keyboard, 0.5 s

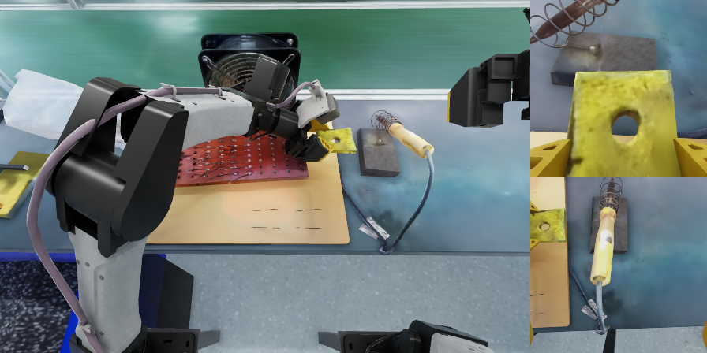R 281 242 221, 3 87 48, 100 -1 -5, 94. L 126 471 353, 88 48 0, 3 -6 -100, 53. Camera 553, -1 88 48, 100 1 0

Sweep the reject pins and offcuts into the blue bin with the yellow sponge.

L> d66 f36 s3 e1 x40
